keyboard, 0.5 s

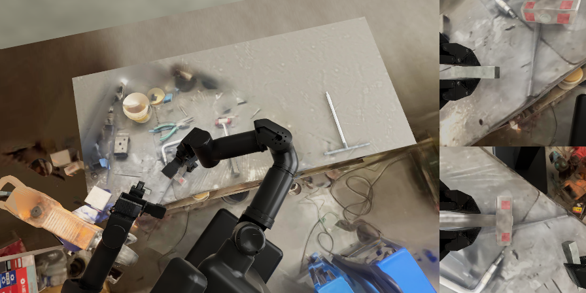R -147 1258 206, -14 98 -15, -77 -1 64, 24. L -346 1251 113, -13 92 37, -41 29 -87, 19. Camera 1279, 0 97 23, 100 0 0

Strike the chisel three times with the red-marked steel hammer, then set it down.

R> a1 z17 L> f1 z18
